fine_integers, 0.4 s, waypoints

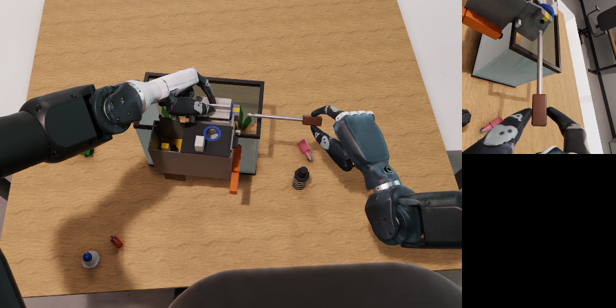R 507 -133 222, 63 55 -54, 69 -9 72, 15, tips 11 98 172, 12 135 181, -3 97 122, -22 100 124, -41 101 123. L 534 44 240, -11 -63 -77, 98 -18 1, 2, tips -10 104 172, -10 130 183, 4 98 123, 23 100 124, 41 103 123. Camera 109 34 886, 45 -2 -89, -5 -100 0
50678,-13306,22217,16954,20158,14228,1490,1096,9814,17248,1154,13487,18113,-315,9700,12217,-2248,9960,12414,-4110,10116,12345,53378,4354,24028,19984,16546,-7135,178,-952,10404,17202,-1016,13012,18304,374,9803,12281,2301,10038,12394,4147,10274,12317

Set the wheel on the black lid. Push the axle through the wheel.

50678,-13333,22187,16971,20159,14217,0,1096,9804,17252,1154,13457,18106,-315,9700,12216,-2248,9960,12414,-4109,10118,12338,53353,4431,23494,20058,16580,-7108,0,-953,10387,17209,-1016,13015,18305,374,9803,12280,2301,10038,12394,4144,10277,12304
